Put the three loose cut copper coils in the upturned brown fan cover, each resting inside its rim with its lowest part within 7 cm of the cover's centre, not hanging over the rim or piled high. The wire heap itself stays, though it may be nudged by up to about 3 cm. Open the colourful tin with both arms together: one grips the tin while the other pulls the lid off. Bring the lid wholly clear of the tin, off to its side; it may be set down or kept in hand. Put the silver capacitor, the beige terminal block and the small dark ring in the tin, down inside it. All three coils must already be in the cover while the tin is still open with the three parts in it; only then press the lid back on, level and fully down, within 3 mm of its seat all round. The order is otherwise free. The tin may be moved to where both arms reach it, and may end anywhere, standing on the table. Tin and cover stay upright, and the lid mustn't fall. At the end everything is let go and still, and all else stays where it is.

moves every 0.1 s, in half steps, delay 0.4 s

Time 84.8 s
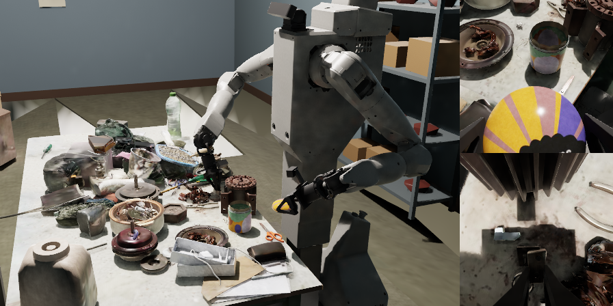C520 R486717738530588464422501438013e503633855 L544687638430557543552499585087e664665685

R498482499e505502504
R508504501
R515508501
R505502498
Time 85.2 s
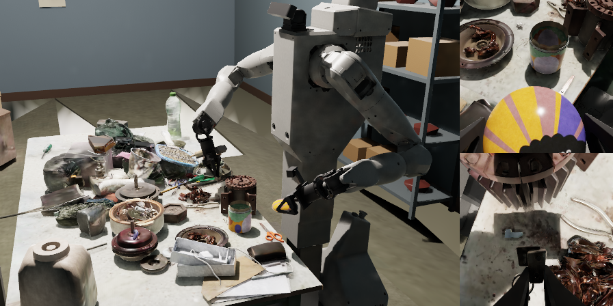C520 R484701738529588463422500438013e502628858 L544687638430557543552499585087e664665685

R501498496
R503498497
R503498497
R501498496
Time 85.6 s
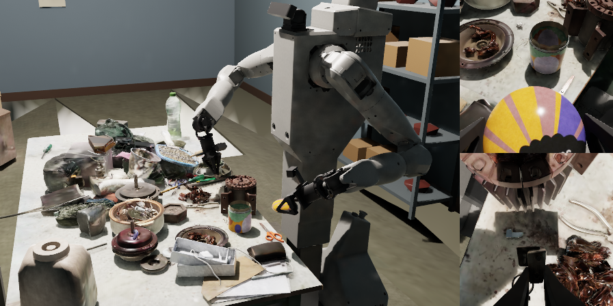C520 R485701738529588463422500438013e503628859 L544687638430557543552499585087e664665685

hold
hold
R503498497
R503498497
R501498496
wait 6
R491478471505490504490
R484456441509480510490
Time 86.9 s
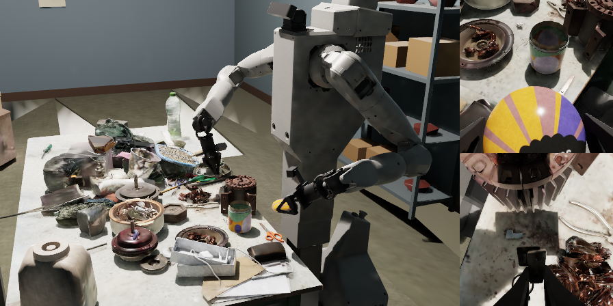C520 R485701738530588463422501438013e502628857 L544687638430557543552499585087e664665685

R481448412504476512490
R491454409502478511490
R501468422505480510490
R505484453504488506490
R508488450502488507490
R512494445507484509490
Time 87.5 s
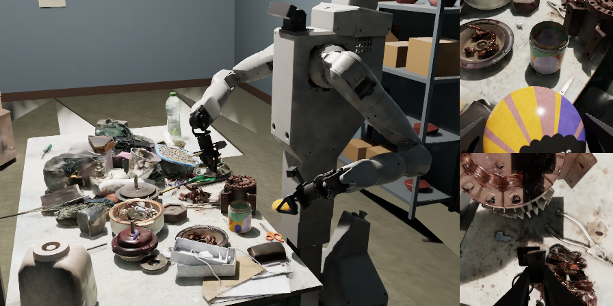C520 R482694728529592472430501429013e494632848 L544687638430557543552499585087e664665685

R519492424507480511490
R514488439500486506490e476518438
R514488445500486506490
R518500447505484508490
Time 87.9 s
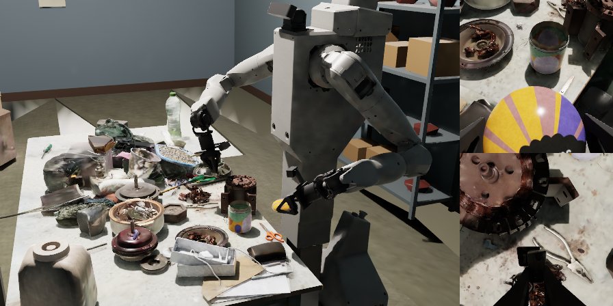C520 R484691718527594480438501422013e487636836 L544687638430557543552499585087e664665685

R526500431507480511490
R519490443502486507490
R518488445500486506490
R516498444503486510490e466482430
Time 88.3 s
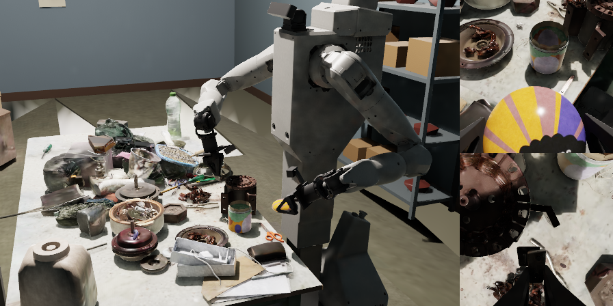C520 R487690707524596486446501416013e482639823 L544687638430557543552499585087e664665685

R526500431504482512490e461476409
R518488445501486509490
R518484445499486508490
R525498450502484511490
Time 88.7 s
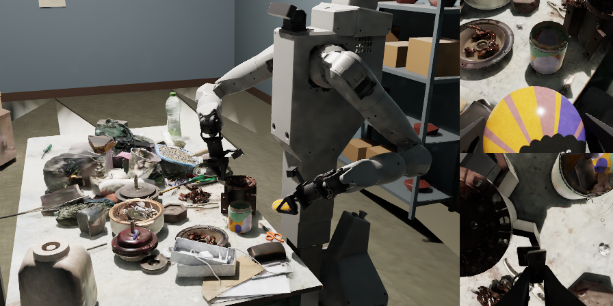C520 R492690697520598492456501410013e477640809 L544687638430557543552499585087e664665685

R538504437504480512490e478476411
R534498453502486507490e480474433
R526488452499494504490
R524492447499498504490
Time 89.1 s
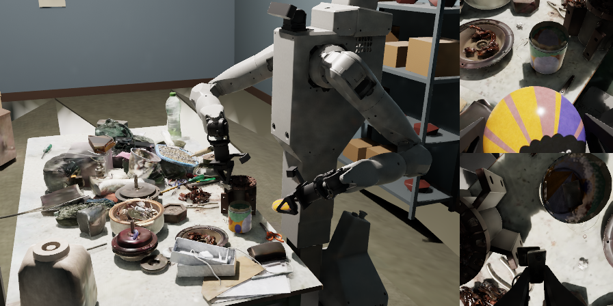C520 R496690686514599495465500406013e472637795 L544687638430557543552499585087e664665685

R540504442500496504490
R539502459
R529522474
R515548482e511516481
